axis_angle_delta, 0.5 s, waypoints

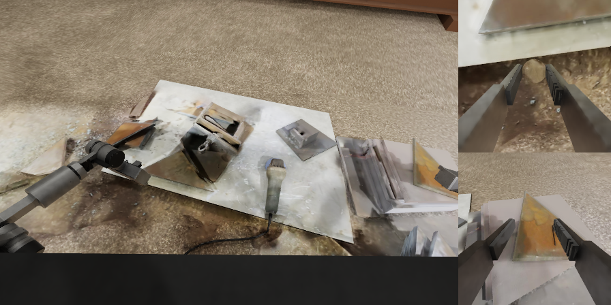R 539 -744 233, 76 -34 -56, -41 -91 1, 47. L 585 374 63, 17 -9 -98, -41 -91 1, 27. Base. Camera 148 -1 874, 59 1 -81, 1 -100 -1

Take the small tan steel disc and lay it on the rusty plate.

right position: 1.8 13.5 2.7; rotation: -0.44 -0.10 0.89 18.8; gripper: 4.8
left position: 1.2 -6.6 8.6; rotation: -0.77 -0.64 0.02 6.2; gripper: 1.4
base: 0.0 0.0 0.0
